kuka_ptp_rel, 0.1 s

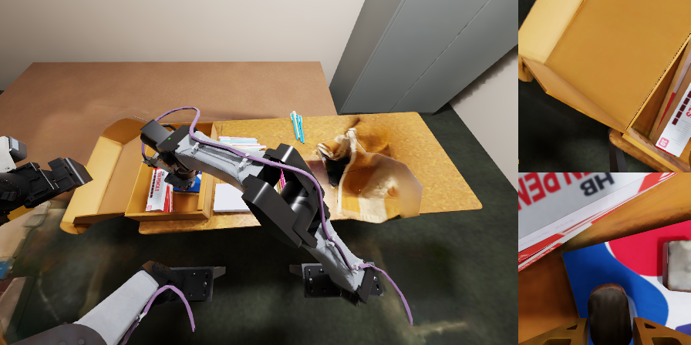R joints 56 137 117 -50 -7 -14, 294 234 61, 9 37 -93, 94 -33 -3, 20. L joints 48 70 74 -70 6 12, 190 417 231, 34 23 -91, 57 -82 0, 93. Camera 53 2 565, 46 -2 -89, -3 -100 1

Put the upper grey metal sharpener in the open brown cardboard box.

R: PTP_REL {A1 -0.02, A2 0.09, A3 -0.86, A4 1.03, A5 -0.01, A6 -0.21}
R: GRIP(15.0)
